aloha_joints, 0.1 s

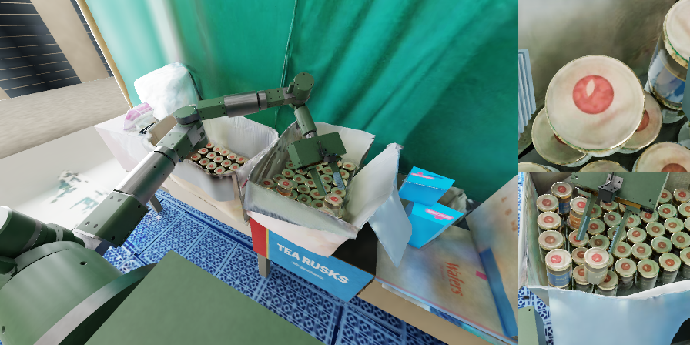R joints 45 40 -12 -99 145 56 -26, 478 -191 485, 23 80 -55, 96 -28 0, 86. L joints -10 80 1 -62 -149 84 77, 529 18 224, -53 -59 -61, -76 65 3, 58. Torso joints 566. Base. Head 29 40. Camera 131 30 583, 67 37 -65, 46 -89 -3
[-0.167, 1.404, 0.011, -1.090, -2.601, 1.471, 1.342, 0.67, 0.790, 0.695, -0.215, -1.728, 2.538, 0.973, -0.462, 1.00, 0.566, 0.000, 0.000, 0.000, 0.499, 0.699]

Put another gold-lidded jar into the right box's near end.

[-0.222, 1.393, 0.001, -1.054, -2.611, 1.561, 1.344, 0.65, 0.790, 0.695, -0.215, -1.728, 2.538, 0.973, -0.462, 1.00, 0.566, 0.000, 0.000, 0.000, 0.499, 0.698]
